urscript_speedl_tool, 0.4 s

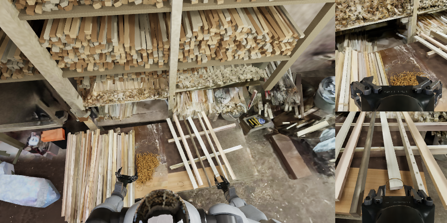R 400 1489 257, -17 67 73, 97 0 23, 44. L -239 1286 275, 11 59 80, 98 4 -17, 102. Camera 1527, 1 87 49, 100 -1 0

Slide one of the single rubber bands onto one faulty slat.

speedl(in_tool([0.015, 0.000, 0.010, 0.00, 0.00, 0.00]), a=5) # right
rq_move(160) # right
speedl(in_tool([0.000, 0.000, 0.000, 0.00, 0.00, 0.00]), a=5) # left
rq_move(0) # left
